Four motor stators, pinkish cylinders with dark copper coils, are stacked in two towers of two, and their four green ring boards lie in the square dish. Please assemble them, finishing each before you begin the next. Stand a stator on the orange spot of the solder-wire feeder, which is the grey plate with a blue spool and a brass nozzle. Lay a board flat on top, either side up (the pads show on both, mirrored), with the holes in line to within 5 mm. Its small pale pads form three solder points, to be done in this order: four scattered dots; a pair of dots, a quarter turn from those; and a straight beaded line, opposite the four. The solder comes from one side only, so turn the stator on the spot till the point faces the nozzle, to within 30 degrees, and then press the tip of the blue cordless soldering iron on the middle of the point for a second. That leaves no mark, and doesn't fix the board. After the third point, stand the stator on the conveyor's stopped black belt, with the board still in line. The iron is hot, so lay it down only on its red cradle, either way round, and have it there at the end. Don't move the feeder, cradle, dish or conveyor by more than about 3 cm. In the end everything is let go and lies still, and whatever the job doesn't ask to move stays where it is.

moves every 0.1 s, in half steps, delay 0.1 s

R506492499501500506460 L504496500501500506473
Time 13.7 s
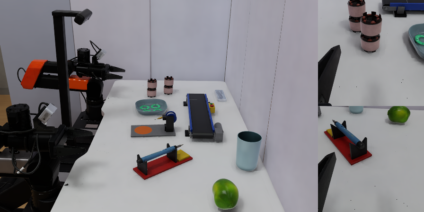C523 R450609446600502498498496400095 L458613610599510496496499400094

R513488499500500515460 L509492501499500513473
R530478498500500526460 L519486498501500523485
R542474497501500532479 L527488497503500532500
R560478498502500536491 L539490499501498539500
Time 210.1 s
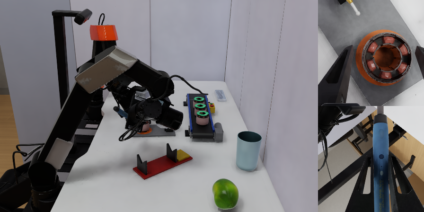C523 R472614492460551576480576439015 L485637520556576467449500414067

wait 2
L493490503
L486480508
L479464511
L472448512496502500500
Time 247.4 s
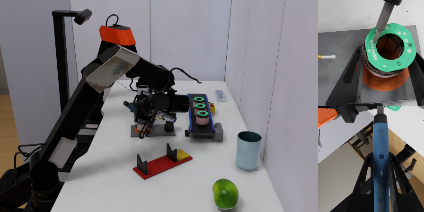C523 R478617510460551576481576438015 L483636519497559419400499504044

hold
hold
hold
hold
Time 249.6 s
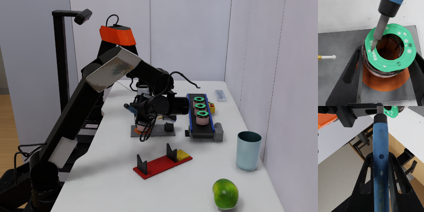C523 R478619511461550577481578440015 L483636519496558419400500504044

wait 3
R503498501
R507496501501500497490
R510490502501500493490
R512486503502500490490
R510478502504502490490
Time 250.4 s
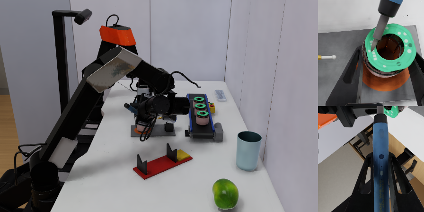C523 R479619511461551577481577439015 L483636519496558419400500504044

R508470503506502489490
R511468495504500483490 L500498500
R514468487502500480490 L500494500
R521474478499500472490 L498486501
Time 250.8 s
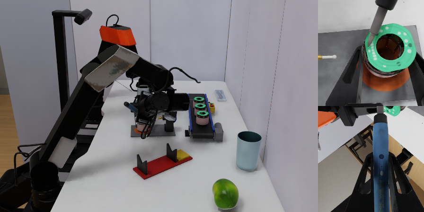C523 R479617509463555575486577437015 L483636519496558419400499504044

R523480473497498467490 L498478501
R525484467494498461490 L501454506497492499490
R528488464493498457490 L501434513497486497490
R525488466494498461490 L499418524497480497490
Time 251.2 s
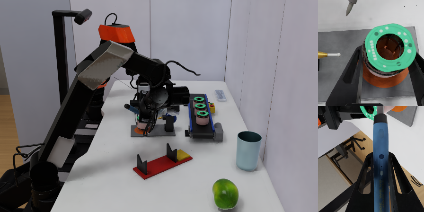C523 R484617502475567570504573431015 L484631520500559420400499499044

R521488472496498465490 L499414533497476497490
R518490477497500468490 L499418533496476495490
R518488475497498468490 L511428541496476495490
R519490472495498467490 L521436550497474497490
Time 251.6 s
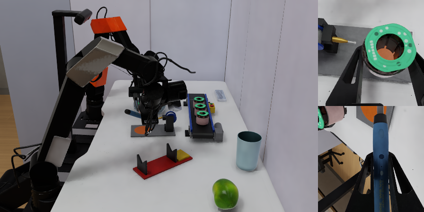C523 R487618496488575565518566427015 L485619526514559421402499483044

R518490477496498471490 L526448550497476497490
R517488480496498471490 L536460550497476497490
R518490477496498471490 L547472554497474497490
R518488475496498469490 L555482557499470498490
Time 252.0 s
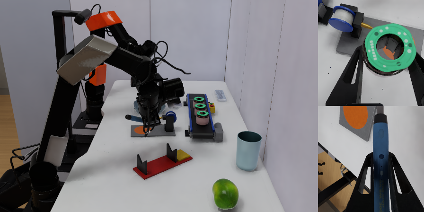C523 R489619492498580561528559424015 L491613535525559423405500468044

R512486486500500478490 L534488538499482498490
R512486488500498478490 L533492536497482499490
R516490482497498473490 L543494545498478501490
R520490476496498469490 L556494554498472501490
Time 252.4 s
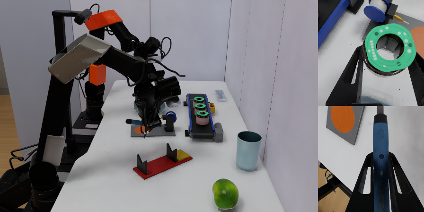C523 R492620487510582556537549421015 L500612544538559429412500453044

R512486486498498479490 L537494536499480498490
R513486486498498479490 L538498534499482498490
R516488482497498473490 L546500541500478500490
R518488477496498469490 L558502554500472500490
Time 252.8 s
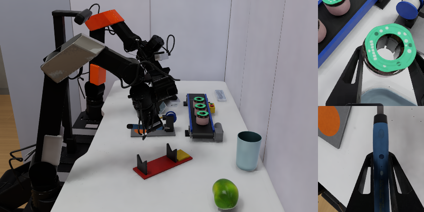C523 R494621483520583552544540420015 L509612552548559435420500440044

R512486486498498479490 L540500533498482501490
R513486486498498479490 L541506530498482501490
R518488481497496473490 L552510536500476500490
R519488474496498469490 L563514545500472500490
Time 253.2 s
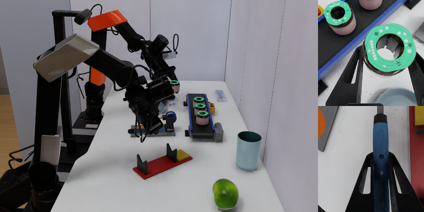C523 R496621479529582549550530419015 L518612560558559443430500429044

R513486486498500479490 L540510528500482500490
R512488486498498479490 L541516524500482500490
R516488482495496472490 L552522526497478499490
R518490475493498468490 L564528534500472500490
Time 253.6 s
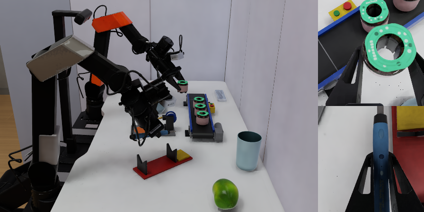C523 R498622476538581546553521418015 L525614565565558450439500421044

R512486486500498478490 L542524521501482502490
R512490486498498479490 L538528517501484502490
R517490484496496476490 L542528517498482501490
R514490483496498476490 L545528518498482501490
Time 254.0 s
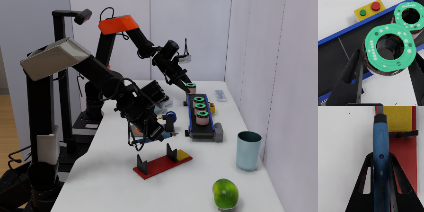C523 R500623472547577542556511418015 L534619570571558460451500413044

R511488489498498481490 L529524512500488500490
R509492492499498483490 L518524507500492500490
R510496493500498485490 L515522505500492500490
R508500494499498487490 L511524506500492500490
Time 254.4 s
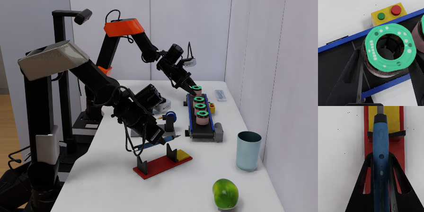C523 R501625469554574540557503418015 L541624573574558467459501409044

R509496496500498489490 L508520503
R508490499501498491490 L502518499
R507486501503498492490 L502516499
R507484501503498492490 L499516498498498501490
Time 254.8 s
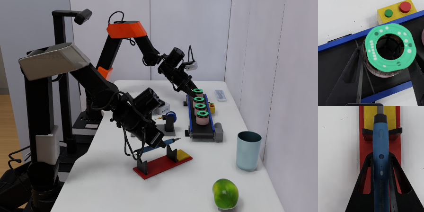C523 R502626468556573540557501418015 L542627574575558468460501408044

R507484501501498493490 L499510498
R506484504501498493490 L499510498
R506482504501498493490 L498510496
R506486504502498495490 L498508496
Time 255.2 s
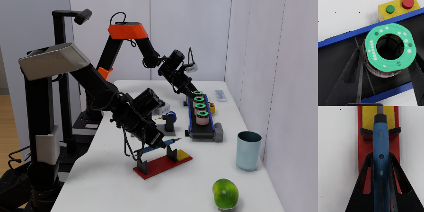C523 R502626468557572539557500418015 L542629574575558468461500408044

R503490503 L497506497
R503492501 L497504497
R503494501 L497502497
R503496501 L497502497
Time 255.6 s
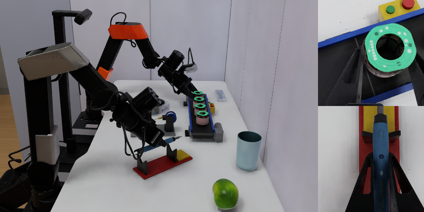C523 R502625468557572540558500418015 L542629574575557468461500408044

L498502496
hold
hold
R502518499 L498502501501498502521
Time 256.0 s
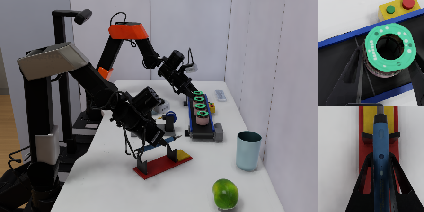C523 R502625468557571540558500418015 L542629574576557468461500408044

R501534497 L498502501501498502521
R495544498 L483488505500500500514
R492544497 L468474511
R495530498 L457450516
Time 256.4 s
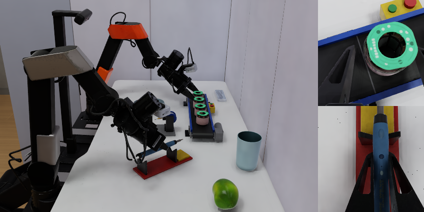C523 R503629468558570541558499419015 L541629575576558470462500407063

R496522500 L457436516
R496516500 L461434515
R496512500 L471448513
R496510500499500503527 L481458510
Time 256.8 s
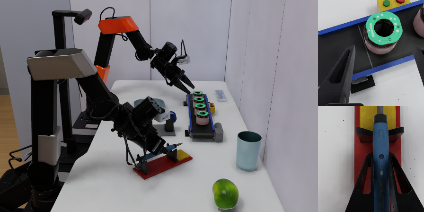C523 R503632468558570541558499418015 L533619577576558469463500407063

R497506499501500502527 L486464508
R497506499501500502520 L487468505
R495508498 L491470504
R495508498 L493474503
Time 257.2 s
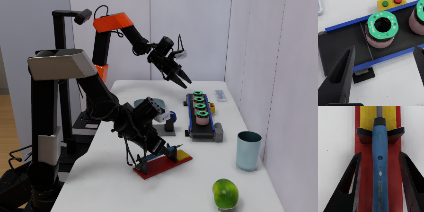C523 R503632468558570541558499419039 L530615578575558470463500407063

R497506497 L494478502
L494480502
L493480503
L493482505
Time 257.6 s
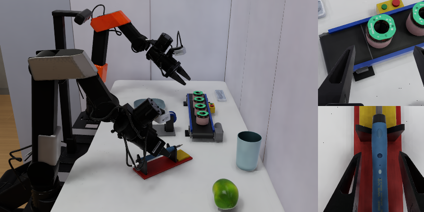C523 R503633468558570541558500419039 L529611579575558469463500407063

L497486503
L498492501
hold
hold
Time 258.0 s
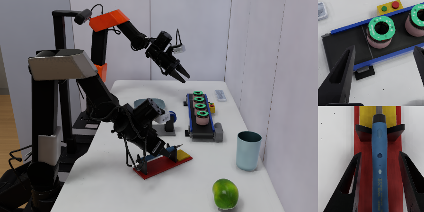C523 R503633468558570541558500419039 L529610579576558469463500407063

hold
R497486499
R494472496
R492442492
R491420489
